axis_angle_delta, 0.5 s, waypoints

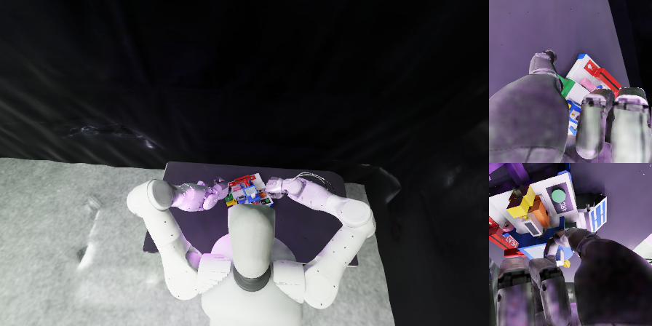R 458 -84 148, 6 13 -99, -58 -80 -14, 0, tips -33 -91 190, -30 -95 189, -18 -75 99, 1 -78 91, 19 -87 80. L 463 192 175, 66 31 -69, 42 -91 0, 81, tips -55 52 200, -56 146 200, -17 75 101, 3 76 93, 21 82 84. Camera -86 36 1324, 53 2 -85, 8 -100 2

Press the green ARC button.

right position: 0.0 0.1 -2.2; rotation: -0.43 0.24 0.87 0.1
left position: 0.0 0.0 0.0; rotation: 0.44 -0.90 0.04 0.1; gripper: 8.3; thumb: 0.0 0.1 0.0; index: 0.0 -0.1 0.0
